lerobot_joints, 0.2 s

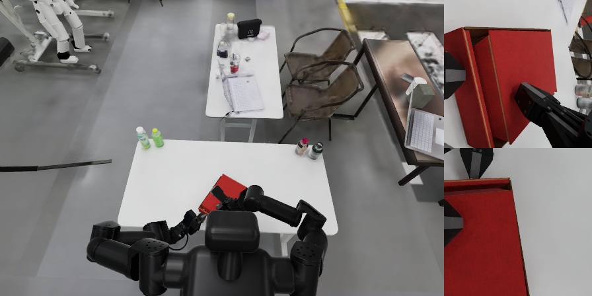R joints -45 -28 71 -108 -86 60 -42, 364 41 89, 33 38 -87, 76 -65 0, 0. L joints -37 63 -103 -109 47 -14 21, 324 122 41, 61 -61 -50, -71 -71 -1, 0. Camera -103 28 1376, 55 1 -84, 3 -100 1
{"right_j1.pos": -44.7, "right_j2.pos": -28.1, "right_j3.pos": 70.5, "right_j4.pos": -108.1, "right_j5.pos": -85.6, "right_j6.pos": 59.7, "right_j7.pos": -42.2, "right_grip.pos": 0, "left_j1.pos": -36.8, "left_j2.pos": 63.0, "left_j3.pos": -102.7, "left_j4.pos": -108.5, "left_j5.pos": 47.3, "left_j6.pos": -14.4, "left_j7.pos": 21.3, "left_grip.pos": 0}

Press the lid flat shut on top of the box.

{"right_j1.pos": -44.4, "right_j2.pos": -28.0, "right_j3.pos": 71.0, "right_j4.pos": -107.6, "right_j5.pos": -84.6, "right_j6.pos": 59.2, "right_j7.pos": -41.5, "right_grip.pos": 0, "left_j1.pos": -36.8, "left_j2.pos": 63.0, "left_j3.pos": -102.7, "left_j4.pos": -108.5, "left_j5.pos": 47.3, "left_j6.pos": -14.4, "left_j7.pos": 21.3, "left_grip.pos": 0}
